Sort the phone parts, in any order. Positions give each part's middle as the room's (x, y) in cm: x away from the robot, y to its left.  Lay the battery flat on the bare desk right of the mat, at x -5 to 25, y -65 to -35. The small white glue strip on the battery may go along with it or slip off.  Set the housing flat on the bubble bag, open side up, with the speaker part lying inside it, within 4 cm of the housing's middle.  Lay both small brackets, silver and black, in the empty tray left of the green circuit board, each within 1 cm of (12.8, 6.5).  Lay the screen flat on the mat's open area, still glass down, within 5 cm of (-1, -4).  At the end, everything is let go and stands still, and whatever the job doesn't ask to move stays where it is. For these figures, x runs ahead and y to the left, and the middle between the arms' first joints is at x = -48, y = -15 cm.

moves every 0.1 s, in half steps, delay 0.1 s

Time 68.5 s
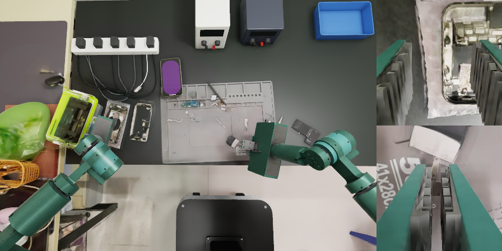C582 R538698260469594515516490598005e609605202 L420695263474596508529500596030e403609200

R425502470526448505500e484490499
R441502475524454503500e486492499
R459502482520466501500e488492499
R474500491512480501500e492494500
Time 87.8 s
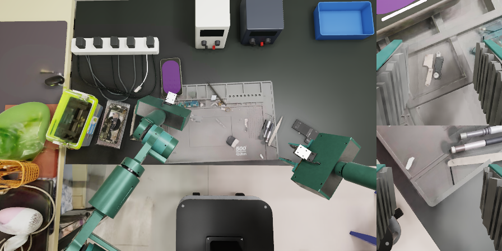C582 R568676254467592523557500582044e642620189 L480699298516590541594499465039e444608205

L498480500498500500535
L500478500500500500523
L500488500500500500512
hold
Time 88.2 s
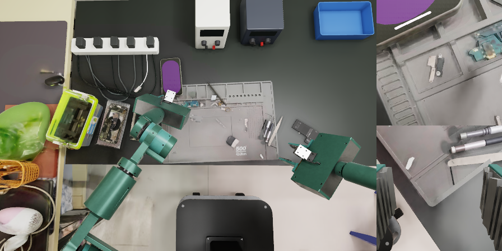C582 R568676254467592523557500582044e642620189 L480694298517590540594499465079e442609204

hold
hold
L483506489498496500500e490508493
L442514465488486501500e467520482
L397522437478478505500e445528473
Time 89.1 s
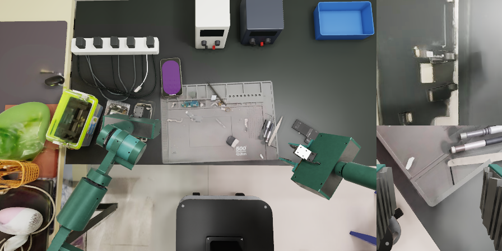C582 R568676254467592523557500582044e642620189 L452698281505597525599499485080e428616196

L494502496
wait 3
L502502498
L502506496
L500508496
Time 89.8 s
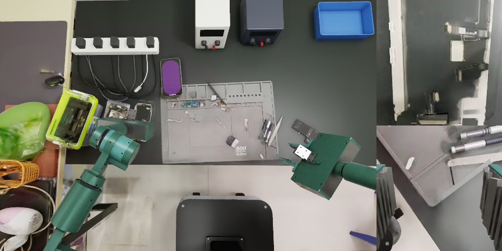C582 R568676254467592523557500582044e642620189 L449698279504597523599499487080e426617195

L500508496
L500508498
L502508498
L502508498
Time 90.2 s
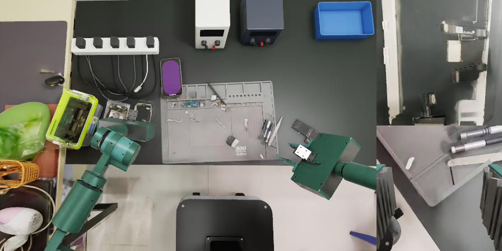C582 R568676254467592523557500582044e642620189 L449700279504597523599499487080e426617195

L500508498
L500506498
hold
hold
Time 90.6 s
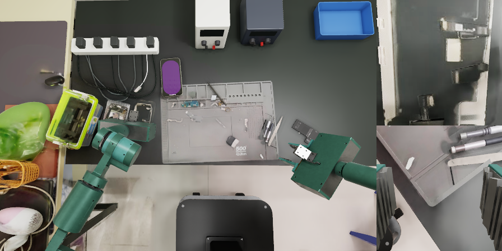C582 R568676254467592523557500582044e642620189 L450701279504597523599499487080e426617195

hold
L498504500
L498508500
L498508498
L498508498
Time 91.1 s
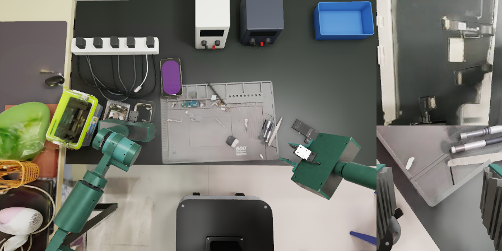C582 R568676254467592523557500582044e642620189 L449702279504597523599499487080e426617195

L500510498
L500510498
L500506498
L500504500
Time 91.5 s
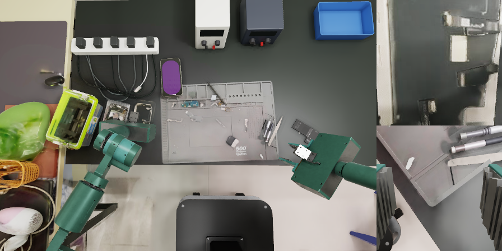C582 R568676254467592523557500582044e642620189 L449704278504597523599499487080e427617195

L500502500500502500473
L500500500500502500473
L500500500500500500482
L500500500500500500487
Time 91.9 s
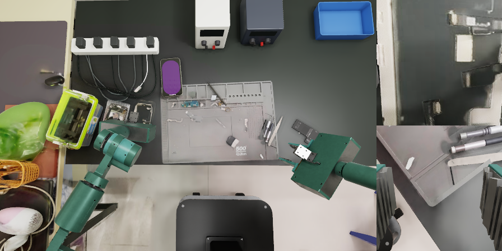C582 R568676254467592523557500582044e642620189 L449704278504597523599499486067e427617195

L500500500500500500487
L500500500500500500487
L500490500
L500480500
L500478500
L500478500
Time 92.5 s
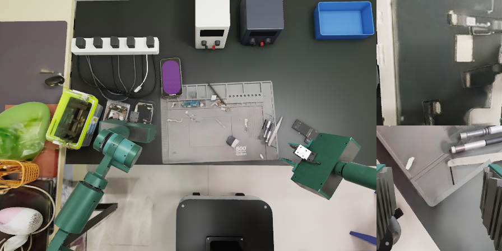C582 R568676254467592523557500582044e642620189 L450702278504597523599499485067e426618194

L500478500
L498478500
L498488500
hold
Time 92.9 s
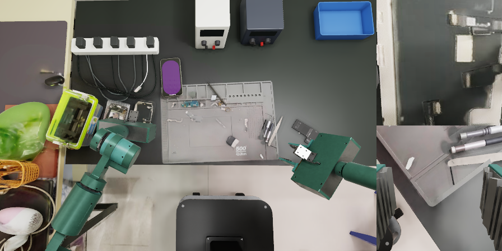C582 R568676254467592523557500582044e642620189 L450697278505597524599499485067e426618194

hold
hold
L528500495500512500490e510498503
L595504485498538500490e530494508
L660508466498566500490e551486517
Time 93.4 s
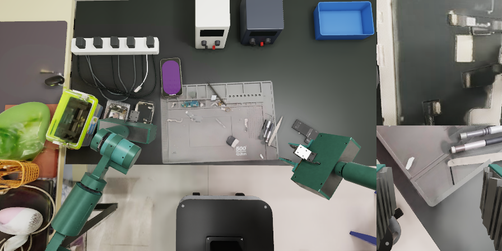C582 R568676254467592523557500582044e642620189 L454698277506597522597500477067e427617194

L697504448500584498490e567482516
L689500440500584498490e569480516
L653496444502570500490e561478513
L592494465502544500490e538486508
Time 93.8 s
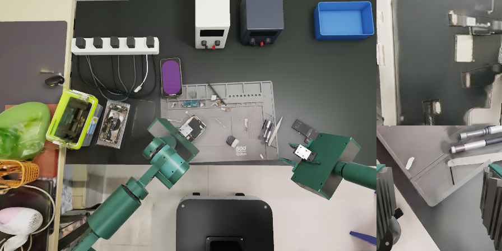C582 R568676254467592523557500582044e642620189 L493698266518597515567499426067e439614197

L535498486500516500490e514494503
hold
hold
hold
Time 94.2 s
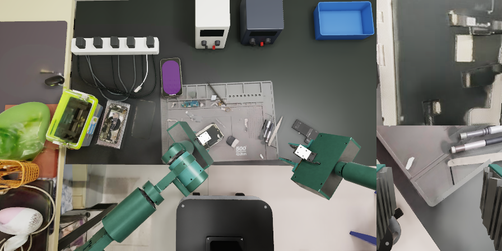C582 R568676254467592523557500582044e642620189 L503698262521597513557499418067e444612198

hold
L500508500
L500518502
L500514500
L500510500
L502514500
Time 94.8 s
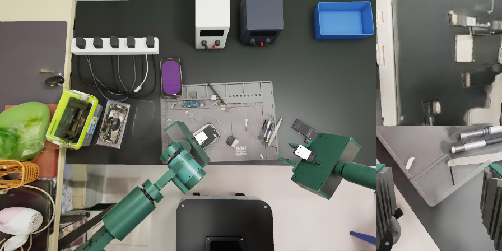C582 R568676254467592523557500582044e642620189 L500701263519597513557499418067e445612199

L502512498
L500506500
L500506500
L500504500
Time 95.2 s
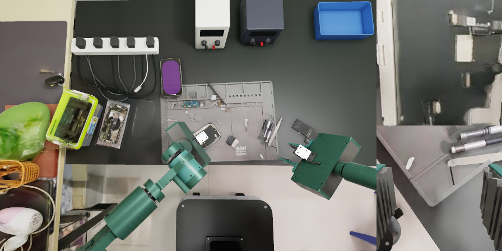C582 R568676254467592523557500582044e642620189 L501703263520597513557499418067e446612198

L500502500
L500502500500500500514
L500502500500500500514e490498505
L500500500500500500508e490498505
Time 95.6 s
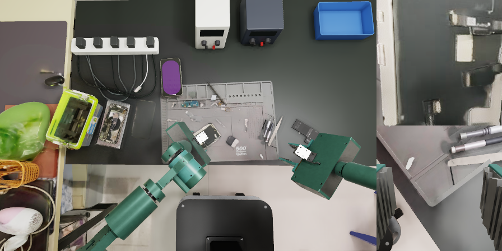C582 R568676254467592523557500582044e642620189 L501703263520597513557499418076e446612199

hold
hold
hold
L500492500
